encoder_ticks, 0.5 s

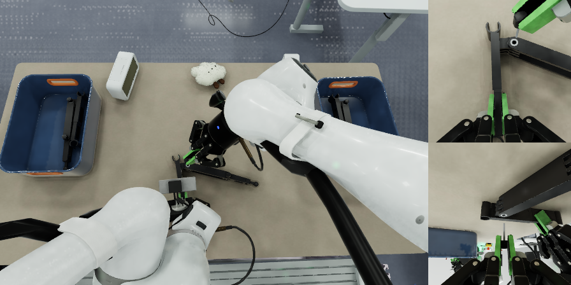R joints 14 24 18 -108 48 125 68, 479 39 86, -28 62 -73, -91 -41 1, 12. L joints -16 2 -32 -143 64 148 -110, 384 61 22, 56 9 -83, 16 -99 -1, 11. Camera 300 3 717, 33 -4 -94, -2 -100 3
2207,2321,2251,824,2595,3468,2818,12,1862,2066,1683,419,2779,3731,793,11

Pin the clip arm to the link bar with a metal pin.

2208,2321,2251,825,2595,3468,2818,0,1856,2075,1678,430,2777,3720,788,0
